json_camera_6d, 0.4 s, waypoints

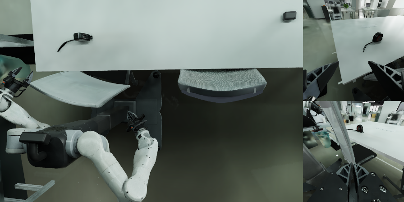R -138 74 1265, -50 -68 53, 70 -68 -22, 0. L -814 -193 1313, 42 -82 39, 91 40 -13, 80. Camera 1306, -18 12 -98
{"right": {"position": [-0.138, 0.074, 1.265], "rotation": [-0.512, -0.256, -0.820, 0.696, -0.683, -0.222], "gripper": 0.000}, "left": {"position": [-0.814, -0.193, 1.313], "rotation": [0.049, -0.414, -0.909, 0.906, 0.401, -0.134], "gripper": 0.080}}

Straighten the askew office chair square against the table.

{"right": {"position": [-0.187, 0.068, 1.303], "rotation": [-0.423, -0.201, -0.884, 0.755, -0.618, -0.220], "gripper": 0.000}, "left": {"position": [-0.814, -0.193, 1.313], "rotation": [0.049, -0.414, -0.909, 0.906, 0.401, -0.134], "gripper": 0.080}}
